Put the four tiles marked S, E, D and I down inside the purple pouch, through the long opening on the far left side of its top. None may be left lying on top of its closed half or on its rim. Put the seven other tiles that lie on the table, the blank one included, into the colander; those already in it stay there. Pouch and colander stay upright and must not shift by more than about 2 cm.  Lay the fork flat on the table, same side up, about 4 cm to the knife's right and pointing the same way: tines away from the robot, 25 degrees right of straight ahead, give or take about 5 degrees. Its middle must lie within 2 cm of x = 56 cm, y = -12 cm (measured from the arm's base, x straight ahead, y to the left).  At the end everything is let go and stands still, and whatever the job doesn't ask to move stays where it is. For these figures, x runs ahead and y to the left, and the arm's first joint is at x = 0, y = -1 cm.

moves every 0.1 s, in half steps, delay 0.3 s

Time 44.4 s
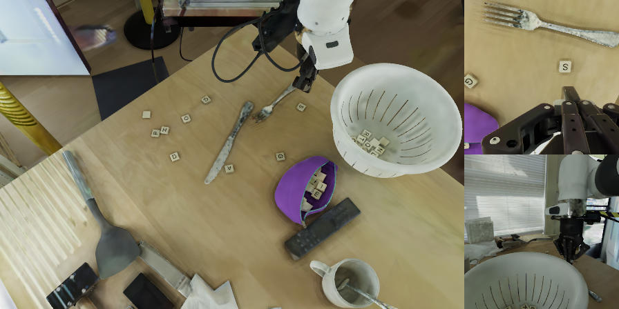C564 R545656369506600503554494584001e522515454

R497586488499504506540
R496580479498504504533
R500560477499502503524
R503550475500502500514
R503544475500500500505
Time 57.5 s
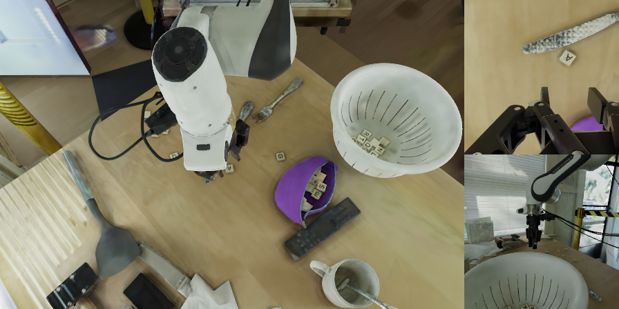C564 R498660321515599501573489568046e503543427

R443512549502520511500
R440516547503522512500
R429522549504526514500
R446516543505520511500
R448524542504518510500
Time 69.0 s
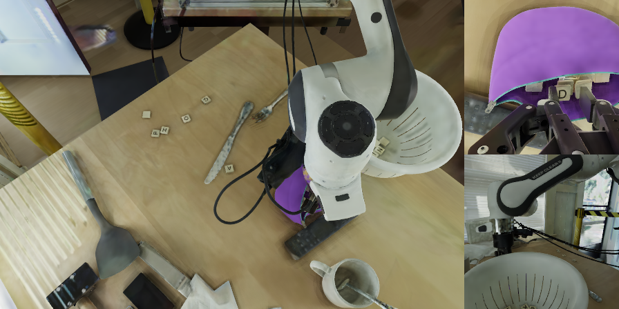C564 R548672309514599509555484582029e523565414

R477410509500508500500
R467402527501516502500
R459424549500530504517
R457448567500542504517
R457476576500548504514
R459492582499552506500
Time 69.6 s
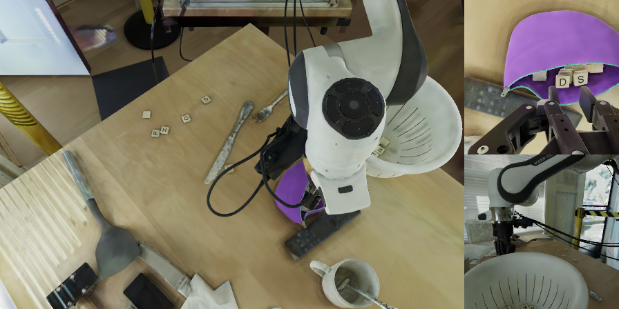C564 R544661308513599506559488580031e522558417

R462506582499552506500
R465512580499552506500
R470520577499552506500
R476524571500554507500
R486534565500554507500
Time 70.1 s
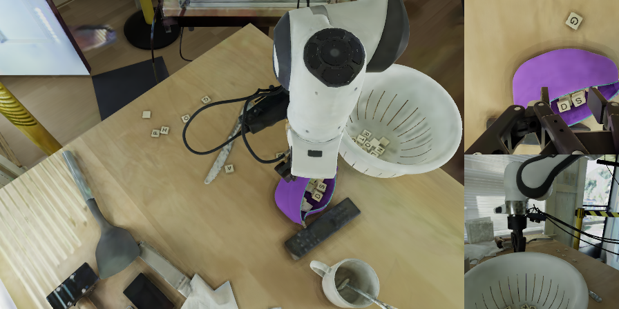C564 R535658318507600502580493559046e521542425

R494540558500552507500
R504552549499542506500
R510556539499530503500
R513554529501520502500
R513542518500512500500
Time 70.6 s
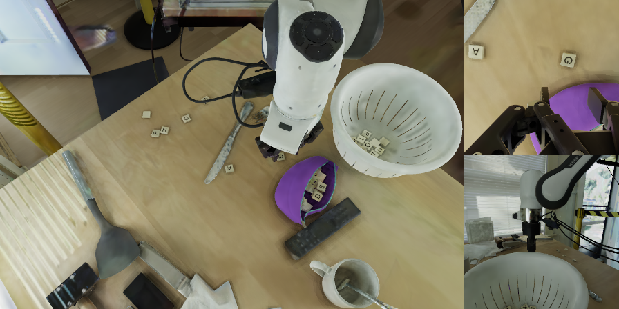C564 R529664330501600500596499529046e522535430

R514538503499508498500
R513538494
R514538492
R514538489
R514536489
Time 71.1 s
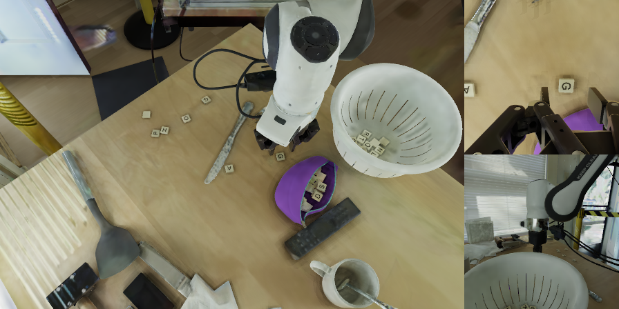C564 R529672336499600500598501518046e524535430

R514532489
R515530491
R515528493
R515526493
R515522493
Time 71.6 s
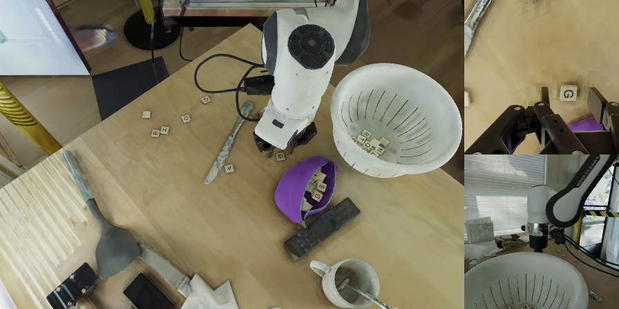C564 R528676336499600500599501517046e524537428

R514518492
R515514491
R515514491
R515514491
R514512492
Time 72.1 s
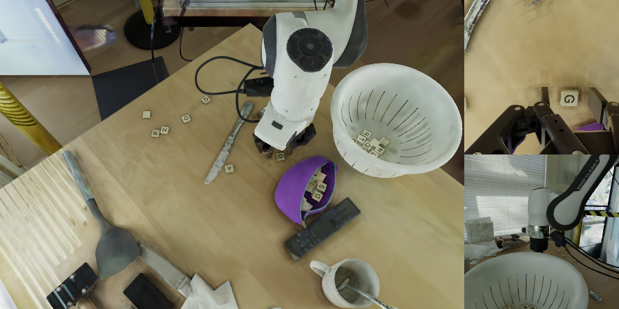C564 R528678337499600500599501517046e524538428

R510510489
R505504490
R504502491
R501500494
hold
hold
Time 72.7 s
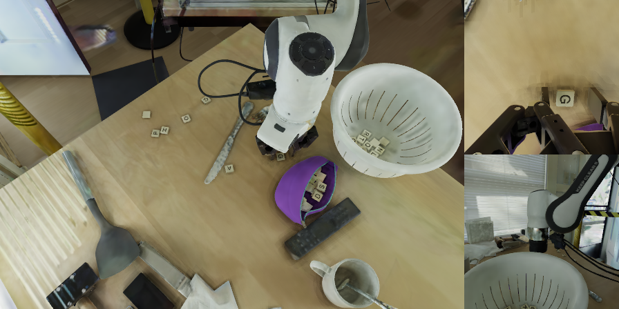C564 R530680336500600500599500517046e525539427

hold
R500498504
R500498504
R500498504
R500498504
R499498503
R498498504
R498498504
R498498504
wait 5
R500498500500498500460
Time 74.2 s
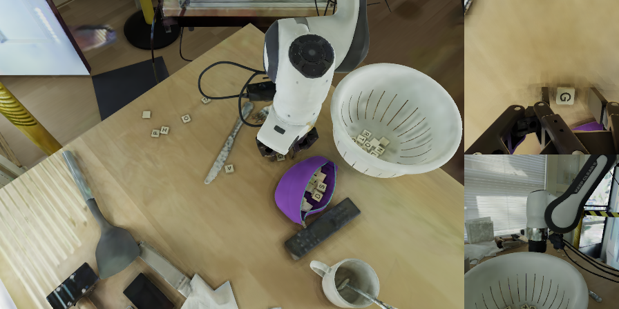C564 R530680336500600500599500517046e525540426

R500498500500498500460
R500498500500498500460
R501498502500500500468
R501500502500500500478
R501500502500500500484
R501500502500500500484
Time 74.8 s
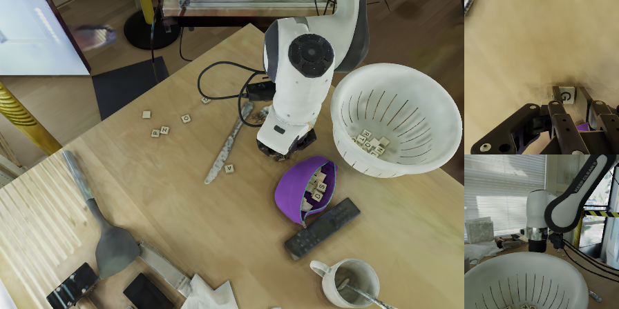C564 R530680335500600500598500517023e525540426

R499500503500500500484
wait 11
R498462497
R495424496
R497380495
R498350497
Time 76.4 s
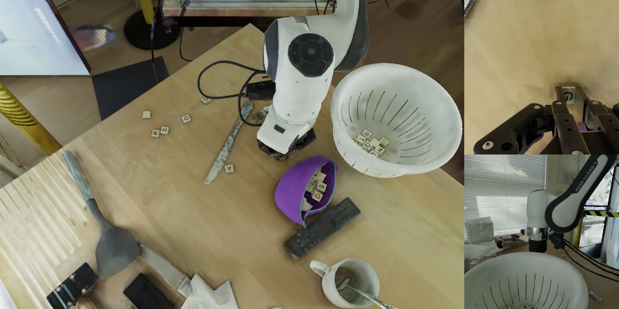C564 R530679336500600500598500517017e524539427

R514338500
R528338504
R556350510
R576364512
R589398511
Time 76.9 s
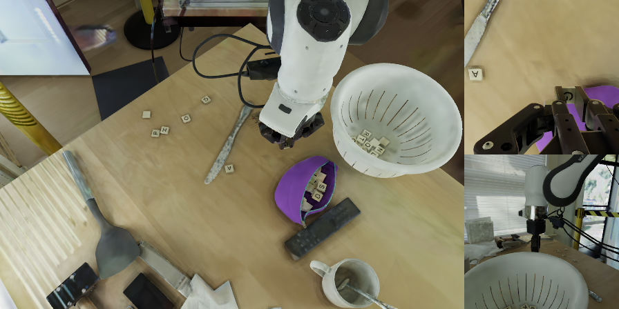C564 R530661334500600500598500518017e524531434

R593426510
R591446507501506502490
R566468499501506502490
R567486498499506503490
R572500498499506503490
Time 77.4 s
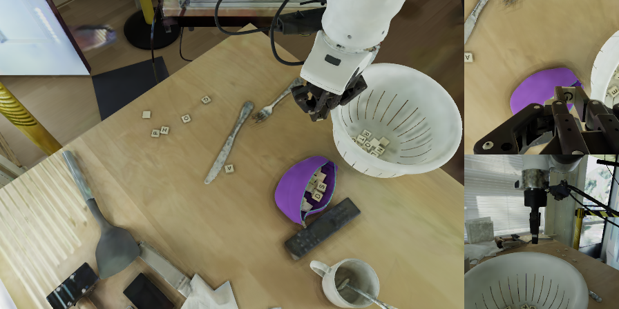C564 R544635337501600500598499520017e527521445

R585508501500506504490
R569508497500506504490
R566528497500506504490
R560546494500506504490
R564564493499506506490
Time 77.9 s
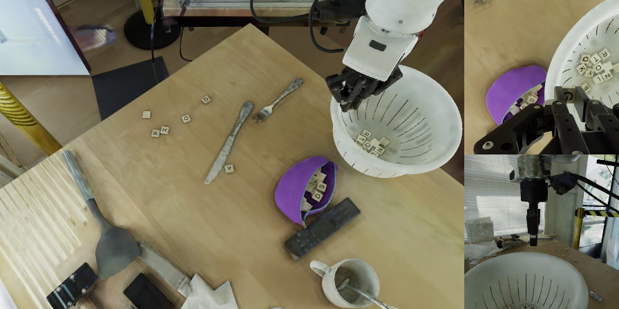C564 R558632340502600500598498520017e531520447

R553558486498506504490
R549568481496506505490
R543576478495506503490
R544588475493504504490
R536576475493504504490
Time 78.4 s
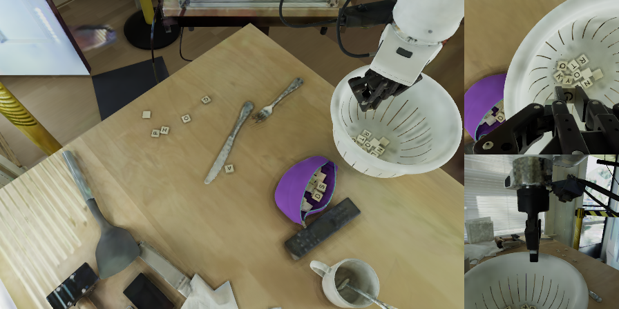C564 R570639343502600502598498519017e534522445

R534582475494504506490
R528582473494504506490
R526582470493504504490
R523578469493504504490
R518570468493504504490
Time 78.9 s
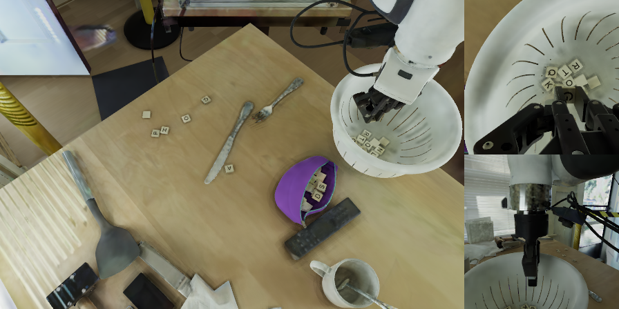C564 R576651344502600503598498519017e538527439

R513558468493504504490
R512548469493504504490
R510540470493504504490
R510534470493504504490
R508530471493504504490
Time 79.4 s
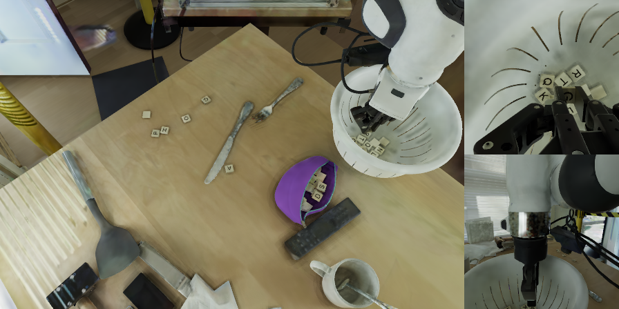C564 R578663344502600503598498519017e540532435

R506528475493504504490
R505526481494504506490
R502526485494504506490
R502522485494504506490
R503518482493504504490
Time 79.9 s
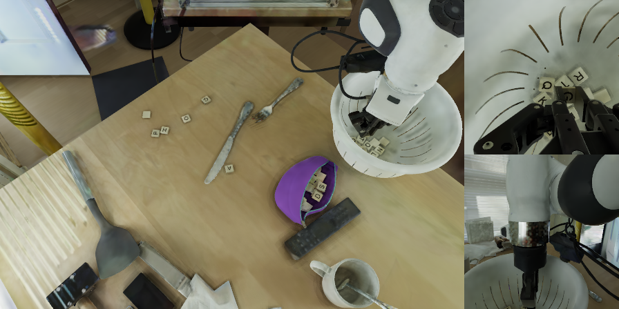C564 R579667344502600503598498519017e540534433

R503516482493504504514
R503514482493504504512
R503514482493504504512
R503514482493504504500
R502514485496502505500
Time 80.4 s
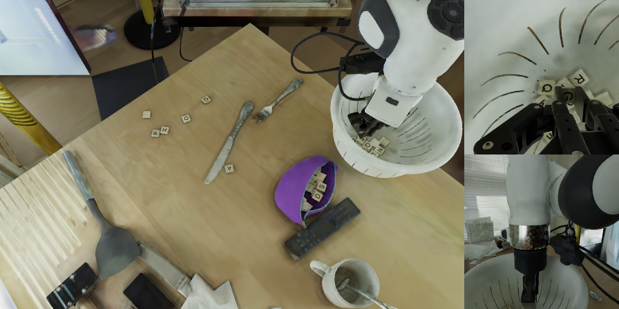C564 R579668344502600503598498519021e540535432

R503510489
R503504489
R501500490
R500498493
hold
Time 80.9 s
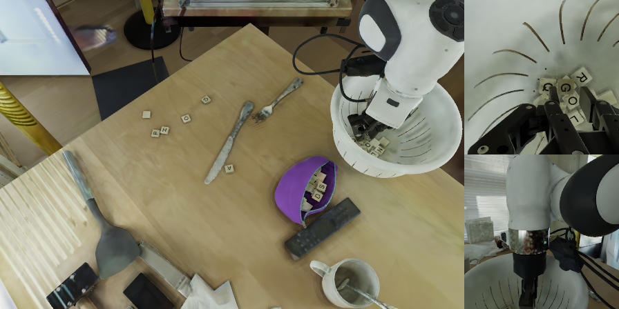C564 R579670343500600501598500518029e541536432

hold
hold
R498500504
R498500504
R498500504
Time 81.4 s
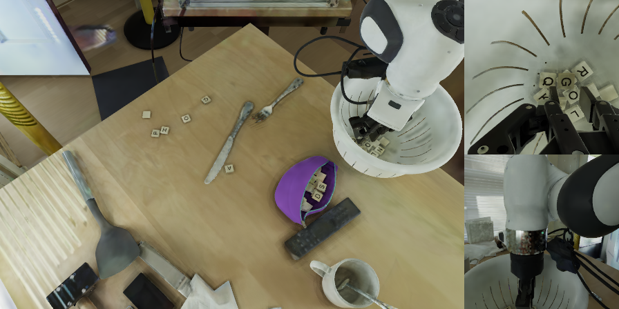C564 R579670342500600500598500517029e542537431

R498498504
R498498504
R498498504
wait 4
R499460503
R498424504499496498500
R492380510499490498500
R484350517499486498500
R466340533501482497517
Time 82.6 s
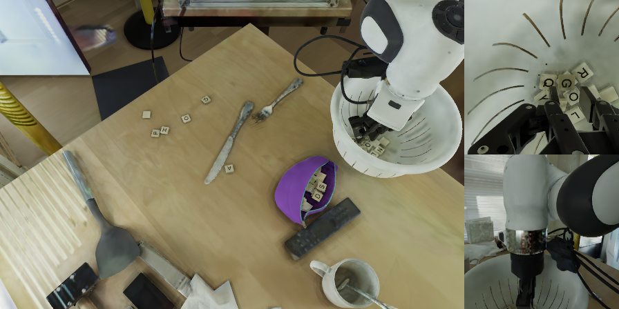C564 R579669342499600500598501517029e541536432

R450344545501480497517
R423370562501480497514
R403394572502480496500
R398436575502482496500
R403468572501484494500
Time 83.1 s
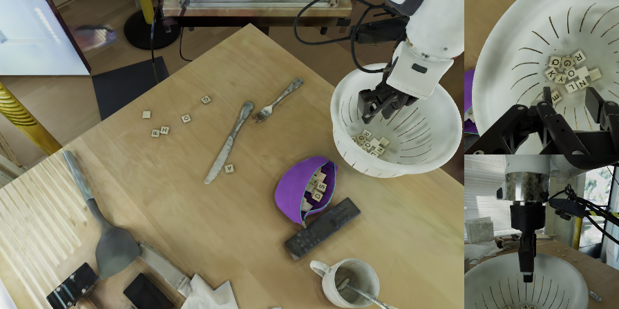C564 R574643342498600499597502526044e537525442

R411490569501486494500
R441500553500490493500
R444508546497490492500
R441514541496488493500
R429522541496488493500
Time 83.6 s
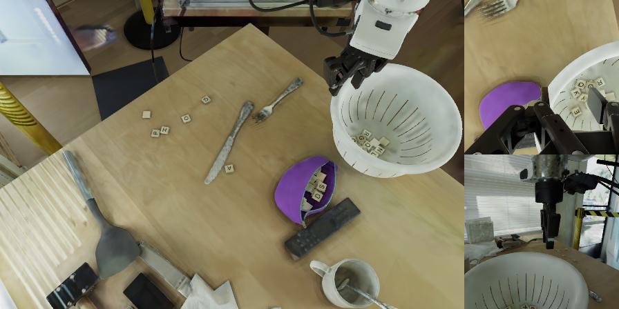C564 R554632351497600501594503535046e530515455

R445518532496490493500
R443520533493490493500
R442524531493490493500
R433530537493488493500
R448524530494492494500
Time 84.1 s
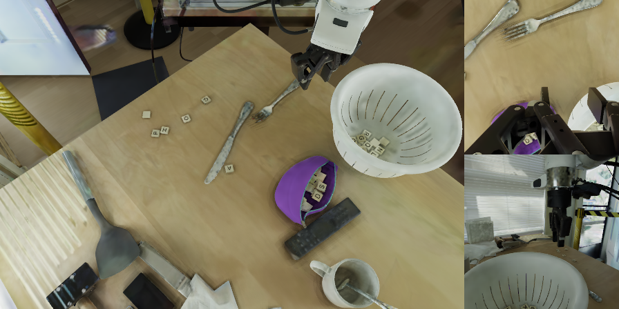C564 R541635357497600503591502541046e526513459

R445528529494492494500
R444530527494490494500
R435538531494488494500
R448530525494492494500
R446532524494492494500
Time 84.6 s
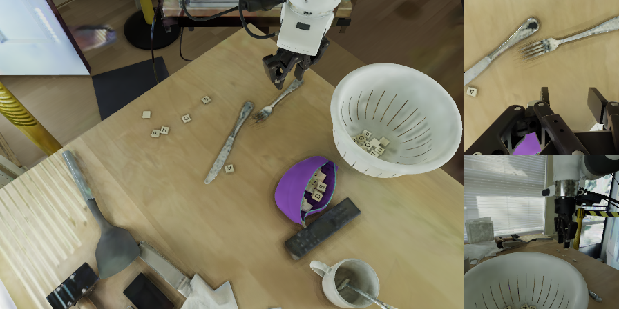C564 R529641362497600503589501546046e524512460

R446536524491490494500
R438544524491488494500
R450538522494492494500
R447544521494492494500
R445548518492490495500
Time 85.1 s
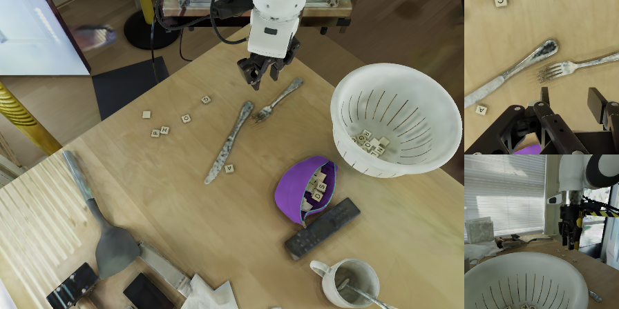C564 R518647366498600503586501551046e521512460

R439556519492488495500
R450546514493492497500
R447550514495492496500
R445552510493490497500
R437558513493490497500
